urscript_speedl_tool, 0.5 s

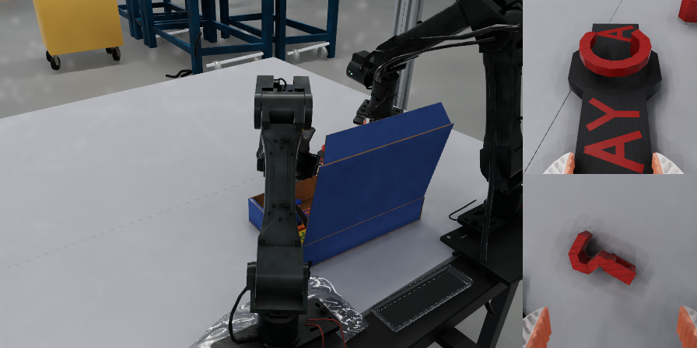R 295 557 1117, 2 97 23, 87 9 -49, 66. L 131 608 1071, 56 42 72, 79 1 -61, 39. Camera 625, 0 51 86, 100 0 0

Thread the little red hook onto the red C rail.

speedl(in_tool([-0.003, -0.012, 0.006, -0.33, 0.06, 0.57]), a=5) # right
rq_move(67) # right
speedl(in_tool([0.000, 0.000, 0.000, 0.00, 0.00, 0.00]), a=5) # left
rq_move(174) # left
